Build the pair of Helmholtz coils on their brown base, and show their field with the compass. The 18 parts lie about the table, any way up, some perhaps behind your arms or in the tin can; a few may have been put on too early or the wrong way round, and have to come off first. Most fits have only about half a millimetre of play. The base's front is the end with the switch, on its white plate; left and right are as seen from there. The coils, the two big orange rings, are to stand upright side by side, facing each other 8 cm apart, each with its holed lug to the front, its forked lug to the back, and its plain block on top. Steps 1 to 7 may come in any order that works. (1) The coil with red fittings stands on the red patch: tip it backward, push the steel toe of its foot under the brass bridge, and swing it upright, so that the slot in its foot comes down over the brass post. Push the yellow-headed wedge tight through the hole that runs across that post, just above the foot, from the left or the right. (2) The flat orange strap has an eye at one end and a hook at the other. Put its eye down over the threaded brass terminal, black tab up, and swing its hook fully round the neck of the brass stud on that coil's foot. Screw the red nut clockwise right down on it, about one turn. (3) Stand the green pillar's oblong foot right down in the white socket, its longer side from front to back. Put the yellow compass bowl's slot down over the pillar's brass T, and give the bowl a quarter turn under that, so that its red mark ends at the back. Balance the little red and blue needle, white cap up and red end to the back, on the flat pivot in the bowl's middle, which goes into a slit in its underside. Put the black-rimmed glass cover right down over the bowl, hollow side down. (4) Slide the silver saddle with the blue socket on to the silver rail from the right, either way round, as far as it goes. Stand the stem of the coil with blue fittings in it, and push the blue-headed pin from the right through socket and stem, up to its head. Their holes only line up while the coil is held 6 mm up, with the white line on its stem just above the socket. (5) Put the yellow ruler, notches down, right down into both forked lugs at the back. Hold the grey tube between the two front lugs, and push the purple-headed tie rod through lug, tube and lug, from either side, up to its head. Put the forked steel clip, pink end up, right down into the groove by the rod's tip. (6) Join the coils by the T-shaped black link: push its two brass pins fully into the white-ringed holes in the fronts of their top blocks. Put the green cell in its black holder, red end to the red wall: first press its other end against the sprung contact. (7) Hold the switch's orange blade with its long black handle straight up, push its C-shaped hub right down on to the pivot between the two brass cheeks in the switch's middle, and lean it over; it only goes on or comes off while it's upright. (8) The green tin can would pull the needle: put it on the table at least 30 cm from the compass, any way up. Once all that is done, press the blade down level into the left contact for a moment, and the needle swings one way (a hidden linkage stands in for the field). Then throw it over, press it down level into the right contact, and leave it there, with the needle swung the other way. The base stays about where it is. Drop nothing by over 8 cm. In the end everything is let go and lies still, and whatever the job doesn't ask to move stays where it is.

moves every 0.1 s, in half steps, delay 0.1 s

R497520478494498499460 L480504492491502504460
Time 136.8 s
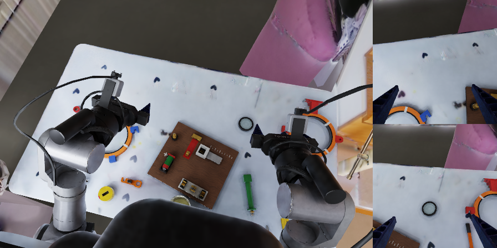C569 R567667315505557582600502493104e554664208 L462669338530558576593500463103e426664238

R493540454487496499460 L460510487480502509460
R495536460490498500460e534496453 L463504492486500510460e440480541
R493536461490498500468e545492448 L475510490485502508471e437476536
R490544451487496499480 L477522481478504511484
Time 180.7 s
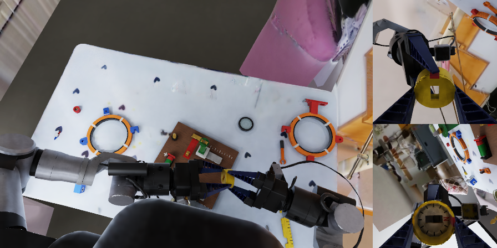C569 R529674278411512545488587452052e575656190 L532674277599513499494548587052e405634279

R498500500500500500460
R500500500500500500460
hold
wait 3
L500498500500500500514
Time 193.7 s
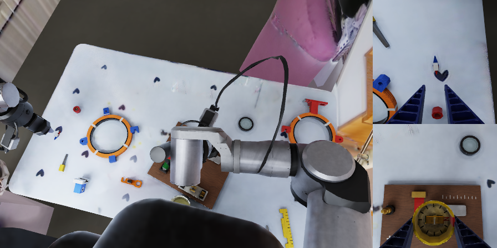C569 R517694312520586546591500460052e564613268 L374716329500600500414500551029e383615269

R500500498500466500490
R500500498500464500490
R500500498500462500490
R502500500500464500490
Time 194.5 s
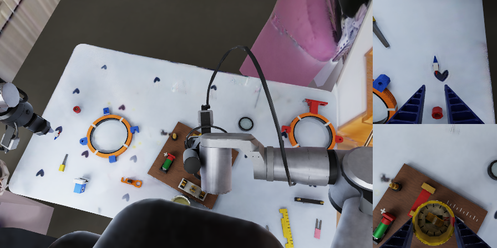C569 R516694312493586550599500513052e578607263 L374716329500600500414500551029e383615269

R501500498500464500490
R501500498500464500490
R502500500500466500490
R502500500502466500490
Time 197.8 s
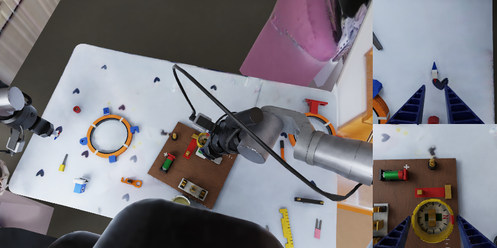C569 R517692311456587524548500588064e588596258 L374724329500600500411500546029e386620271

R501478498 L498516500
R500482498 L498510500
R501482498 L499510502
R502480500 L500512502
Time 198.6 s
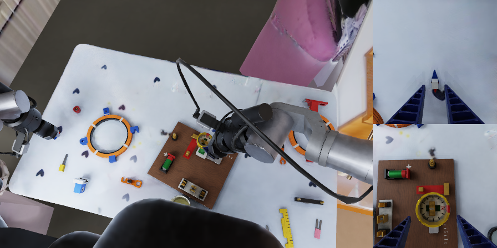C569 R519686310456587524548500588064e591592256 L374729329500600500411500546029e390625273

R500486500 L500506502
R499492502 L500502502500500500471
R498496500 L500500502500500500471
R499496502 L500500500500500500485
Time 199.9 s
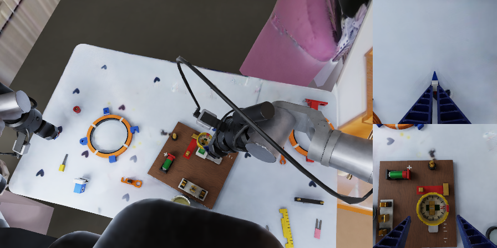C569 R519685310456586525548499588064e591591255 L373729329500600500411500546008e389624272

R517498512500506500517 L516442498
R517500512500506500509 L514448499
R517502512500506500500 L538468495
R522504513500508500500 L560474492
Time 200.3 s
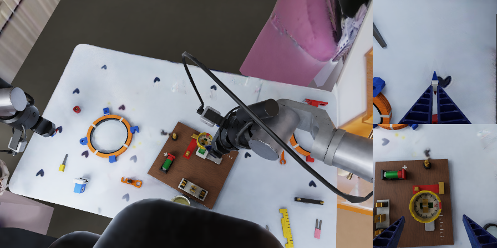C569 R522684313457586526551499586080e592591254 L377720329500600500411500545008e384617270

R525504519500510500500 L572472491
R517504510498506500500 L546484493
R517506510499506502500 L546486493
R524508515500510500500 L556482493
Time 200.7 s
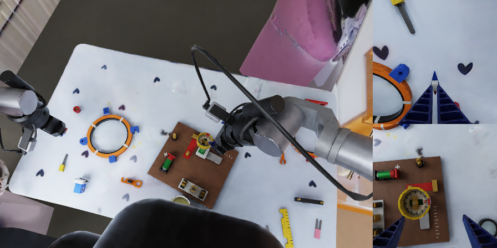C569 R526684316458586528555500584080e592591254 L388716327500600500411500545008e381613268

R529510518500512500500 L574478493
R519508510500508500500 L548484495
R518512508500508500500 L548484493
R521516511500510500500 L555480491
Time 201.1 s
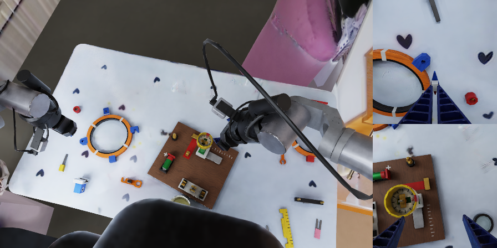C569 R530685319460586532560499580080e593592253 L399713326500600500411500545008e381610269

R528518514498512500500 L574476493
R518512508498508500500 L546484495
R516514506500508500500 L548486495
R518518508500510500500 L558482492
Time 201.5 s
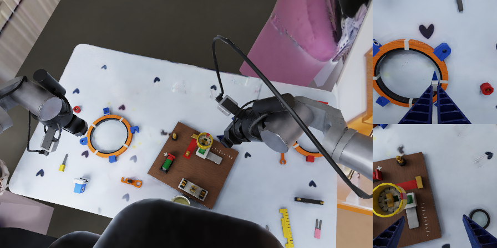C569 R534687321462586534566499575080e593593253 L410709325500600500411500545008e382609270

R524524507498510499500 L576476492
R515516505498506499500 L548484495
R514518505500508500500 L548486495
R518522506500510500500 L556482493
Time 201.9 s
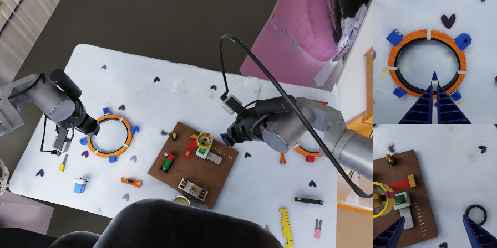C569 R537690323464586536570499571080e593594253 L421705324500600500411500545008e384610273

R522526505498510500500 L576478492
R513516503498508500500 L548486495e513516509
R513518503498508500500 L548484495500504500493e515518511
R515522505500508500500 L556480493
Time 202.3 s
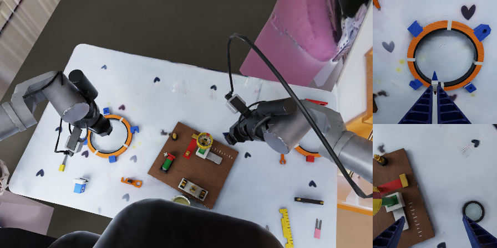C569 R540693325466586538575500567080e593596253 L432702322499600499411499546008e387612276

R522526507500512498500 L577474494
R515518503498508499500 L547484497
R513516503500506500500 L546486495
R518522506500510500500 L556482493
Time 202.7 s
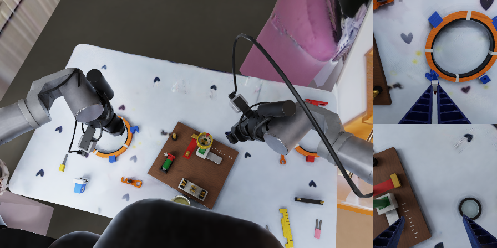C569 R544696327469586540579499562080e593597253 L443698321499600500411500546008e392615280

R522526505498512500500 L574476493
R513518503498506500500 L544484496
R513518503500506500500 L546484495
R515522505500510500500 L558482492
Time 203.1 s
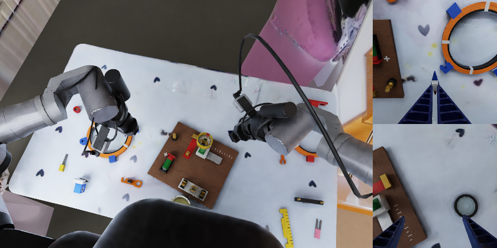C569 R547699328471586542582500557080e593599254 L454695320499600500411500546008e399616284

R522526505498512500500 L574476493
R515518503498506500500e501518498 L544484496
R513516503500508500500 L543484498
R516520506500510500500 L554482495
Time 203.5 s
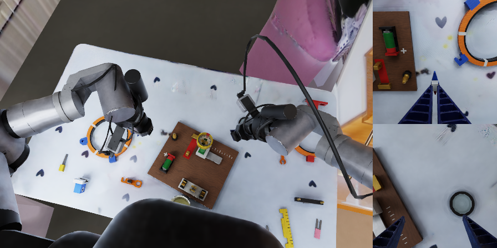C569 R550703330474586544586500551080e592602254 L465691319499600500412500547008e406618288

R520524506498510499500 L572478493
R515518503498508499500 L542486496
R513518503500508500500 L542486496
R517522504500508500500 L556484495
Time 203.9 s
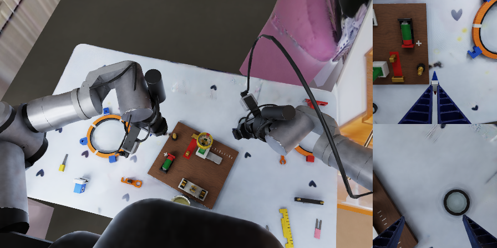C569 R553705331477586545589500545080e592604254 L476688317500600500412500547008e415618292

R521526503498510500500 L574480493501502498493
R513518503498508500500 L542488496e534482514
R513518503500508500500 L542492494e536482514
R518520506500510500500 L556492493
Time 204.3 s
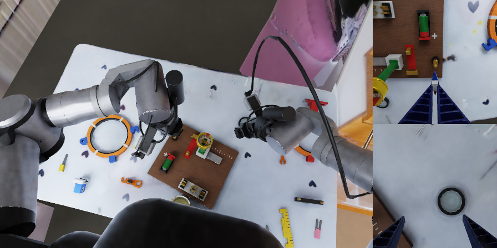C569 R556709333480586547592500540080e591606254 L487685316500600500412500547008e425617295

R522526505498510499500 L573490487
R513518503498508500500 L544494494
R513516501500508500500 L544500494
R515518503500508500500 L553504489
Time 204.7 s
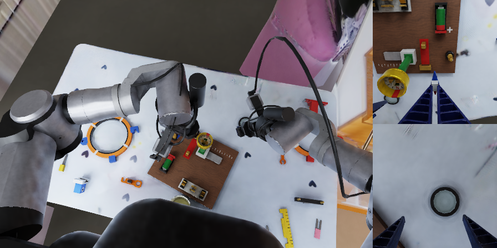C569 R559712334483586548594500534080e590608255 L499684314500600500412500548008e435616296

R515520503498506500500 L560502486
R513516501498506500500 L545502491500500502493e546488501
R509512502500506500500 L535502494e537488499
R506512501 L529504493
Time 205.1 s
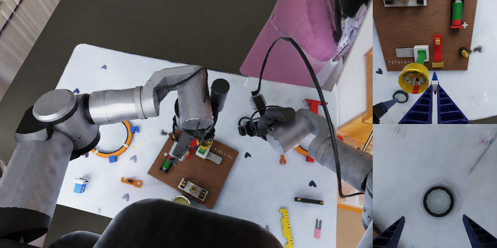C569 R562714335485586548596500529080e589610255 L509684312500600500413500548008e444616296

R506512499500504498500 L525504494
R506510499 L522504497
R502508500e499512496 L518502498
R504506501 L512502497
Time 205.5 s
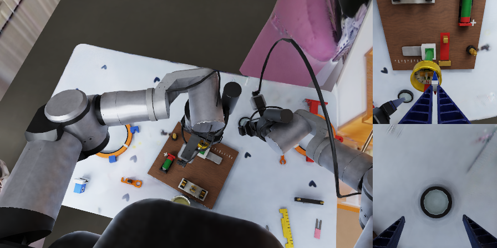C569 R563715336486586549596499528080e588611255 L514685310500600500412500548008e449615296

R503508497499502502500 L512502497
R501508498 L512502497
R504506499500502500500 L512502499
R502506500 L510502500
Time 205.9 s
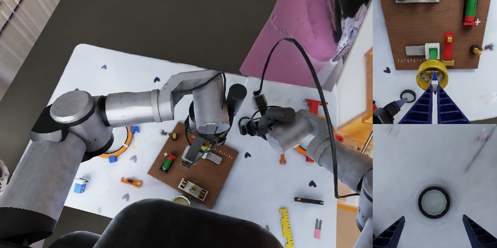C569 R564716336486586549596500527080e588612255 L516685310500600500412500548008e451616295

R499506496 L506500499
R499506496
R499506496
R499506496
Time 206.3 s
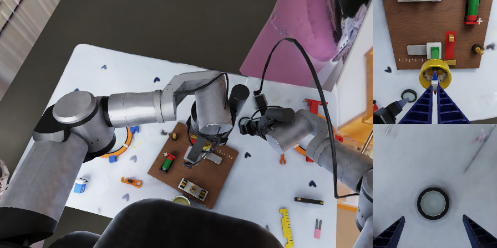C569 R564716336487586549596500527080e588612255 L517685310500600500412500548008e452616295

R501506496
R501504496
R499502496
hold
hold
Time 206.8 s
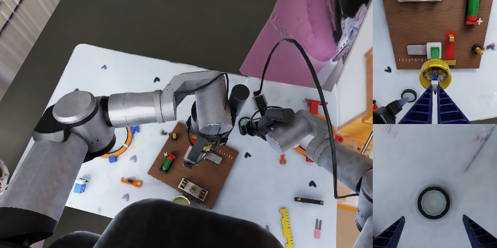C569 R563716336486586549596500527080e588612255 L517685309500600500412500548008e452616295

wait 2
L500506502
L500510502500502498493
L500514500
L498510499
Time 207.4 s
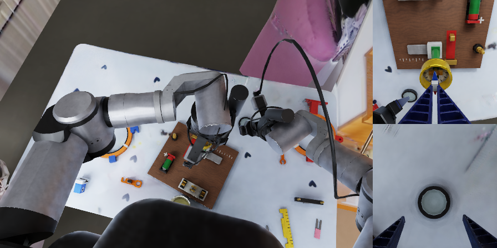C569 R564716336486586549596500527080e588612255 L517687310501600500413501549008e452616295

L500508498
L500510500
L500512500
L500512498
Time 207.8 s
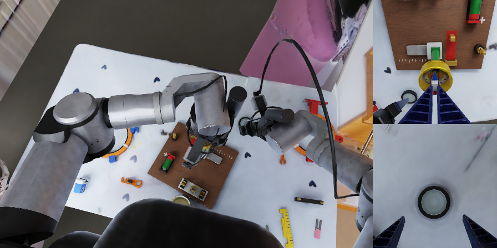C569 R564716336486586549596500527080e588612255 L517688310501600500413501549008e451617295

L500510498
L500510498
L500510500
L500512498
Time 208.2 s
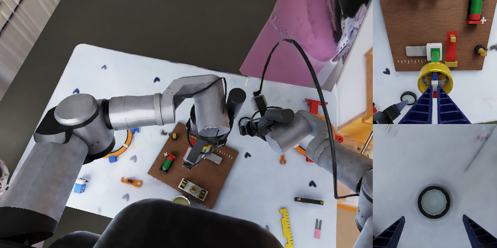C569 R564716336486586549596500527080e588612255 L517690310501600500413501549008e451618294

L498514499
L500510498
L500508500
L500510500
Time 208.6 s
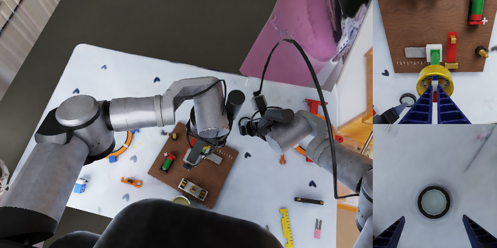C569 R564716336486586549596500527080e588612255 L517692310501600500413501549008e451618294

L500508500
L500500500
hold
hold
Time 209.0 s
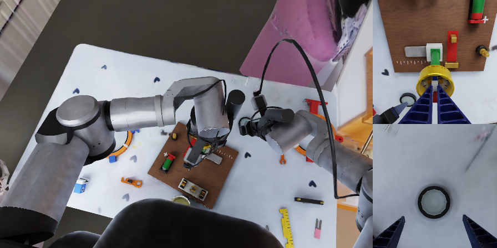C569 R564716336486586549596500527080e588613255 L517692310501600501413500549008e452619294

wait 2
R498522509 L500500500500500500514
R497542513500502500500 L500500500500500500510
R496534509 L500500500500500500507
R500524510 L500484500
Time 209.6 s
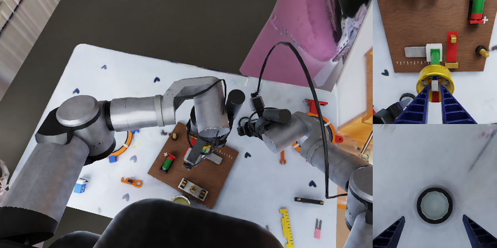C569 R563722337487587548596500526080e584617256 L517692310501600500413500549018e452618294

R499524515 L500472500
R496526511 L502468501
R500514508 L502482500
R499508506 L502484500
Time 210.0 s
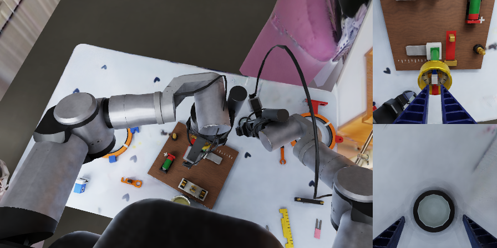C569 R563727339487587548597500526080e581621257 L517687310501600500413500549018e452616295

R499508506 L500482500
R497508505 L502482501
R497506505 L502484500
R497506505 L500486500
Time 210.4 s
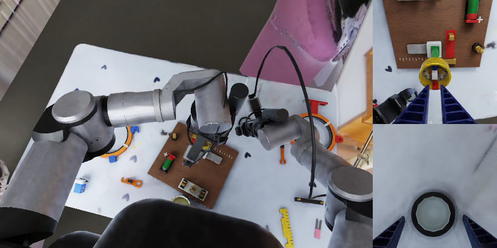C569 R563728340487587548597500526080e579623257 L517684310500600500413500549018e452615295

R499506504 L500486500
R499506504 L500486500
R499504502 L502488500
R499502502500502500460 L502494501
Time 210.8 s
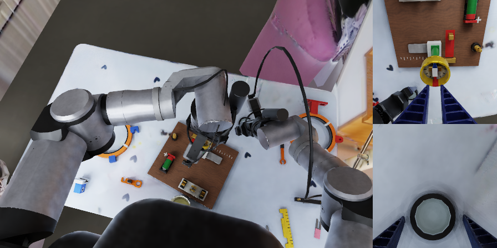C569 R563729340487586548597500526080e578624257 L517682310501600500413500549018e452614295

R499500502500502500460
R499500502500500500460
R499498502500498500460
R499498502500500500460
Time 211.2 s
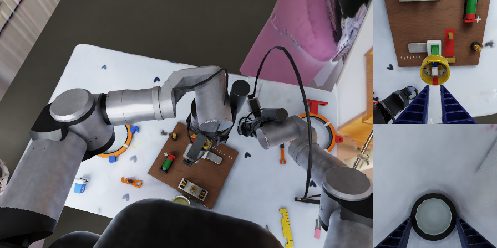C569 R563730340487587548597500526060e578624258 L517682310501600500413500549018e452614296

R499500502500500500460
hold
hold
hold
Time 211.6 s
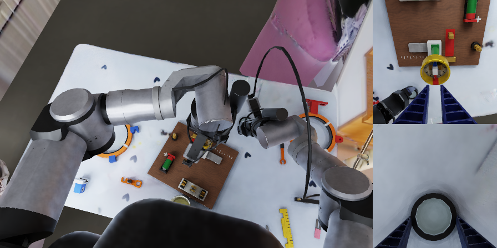C569 R563730340487587548597500526060e578624258 L517682310501600500413500549018e451614296

hold
R498480500 L471506492498498500538
R498462499 L443514485496496501538
R499464504 L448514488498496500525
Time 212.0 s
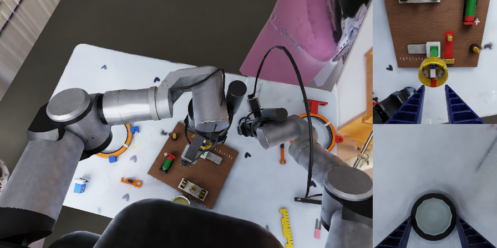C569 R563726340488587548597500525060e579622258 L512683309501600499412501547049e447615296

R489464498502500500490 L451512485498498500506
R486458493 L441514483496496501500
R485450495 L430518482495496503500
R477454491500500500490 L432518481497496503500
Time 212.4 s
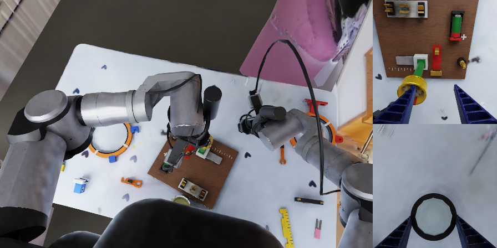C569 R561719339488587549597500524060e584614258 L500686306500600497410501544055e435617296

R476454487 L430518482496496501500
R470456487500502502490 L432518481496496501500
R474456486 L432516481495496503500
R472456486500502500490 L431516479494496501500
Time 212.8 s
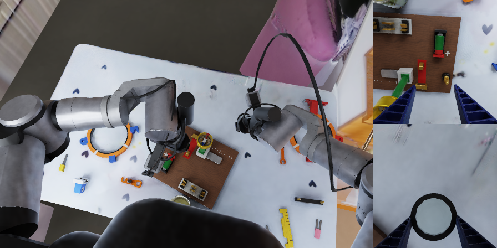C569 R556711335489587548598501521060e587608257 L487689303498600494409501541055e422618294

R472454488 L432516481496494501500
R471454489502502500490 L431518479496496501500
R472454488 L431518479496496501500
R470456487502502500490 L430516482495496503500
